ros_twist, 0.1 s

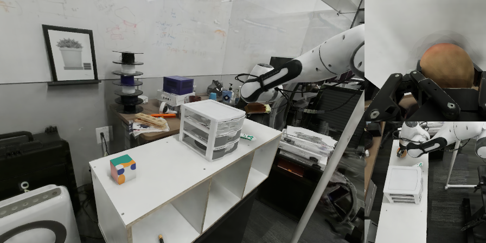R 800 -309 23, 32 -12 -94, 33 94 0, 70. Camera 275 537 396, 70 -60 -39, -62 -78 8

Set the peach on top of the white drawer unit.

twist: {linear: {x: -0.019, y: 0.005, z: 0.029}, angular: {x: 0.00, y: 0.00, z: -0.06}}
gripper: {position: 0.030}
